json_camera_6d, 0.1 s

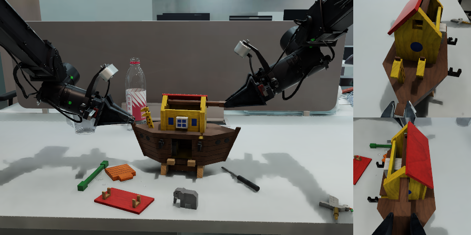R 115 -32 668, -84 46 28, 18 -26 95, 16. L -110 3 717, 94 33 12, 3 27 -96, 10. Camera 306, 0 -96 -26
{"right": {"position": [0.115, -0.032, 0.668], "rotation": [-0.508, -0.850, -0.143, 0.175, -0.264, 0.948], "gripper": 0.016}, "left": {"position": [-0.110, 0.003, 0.717], "rotation": [0.346, -0.907, -0.239, 0.033, 0.266, -0.963], "gripper": 0.010}}

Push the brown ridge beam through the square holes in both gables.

{"right": {"position": [0.115, -0.032, 0.668], "rotation": [-0.508, -0.850, -0.142, 0.175, -0.264, 0.949], "gripper": 0.000}, "left": {"position": [-0.109, 0.003, 0.717], "rotation": [0.346, -0.907, -0.240, 0.033, 0.267, -0.963], "gripper": 0.000}}
